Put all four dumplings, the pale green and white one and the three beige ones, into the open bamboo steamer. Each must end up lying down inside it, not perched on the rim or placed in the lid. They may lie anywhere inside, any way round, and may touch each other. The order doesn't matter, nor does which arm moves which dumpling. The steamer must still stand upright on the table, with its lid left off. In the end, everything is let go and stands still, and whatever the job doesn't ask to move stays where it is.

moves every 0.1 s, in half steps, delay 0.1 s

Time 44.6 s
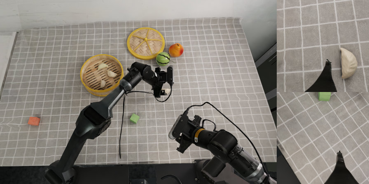C567 R535680288466588533553489584040 L532706346552585505494509401067

L516486497502500494500
L513488498
L508490501
L506492502
L501496503
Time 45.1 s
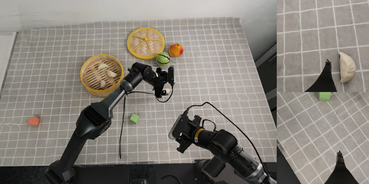C567 R535680288466588533553489584040 L534705345554584505495509401067

hold
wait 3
L502524501495496502500
L506550502491494508500
L504560501491494508495
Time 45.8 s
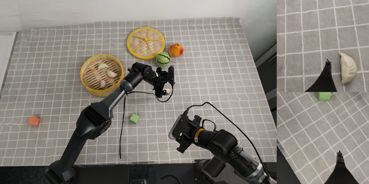C567 R535680288466588533553489584040 L535707346554584505496508400066

L499566496490496509495
L495554496492500510492
L494542498494500506492
L492530497496500507492
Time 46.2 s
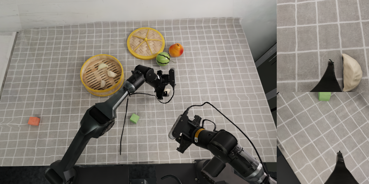C567 R535680288466588533553489584040 L536714346552585503497505400056

L492524497496500505492
L492518497496500505492
L492516497496500505492
L492514497498500506492
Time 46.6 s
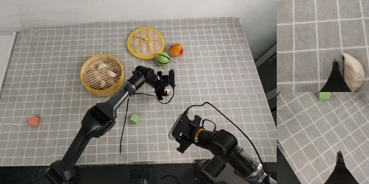C567 R535680288466588533553489584040 L536715346552586502497505400046

L492514497498500506492
L492512497497500503492
L492512497497500503492
L492512497499500504492
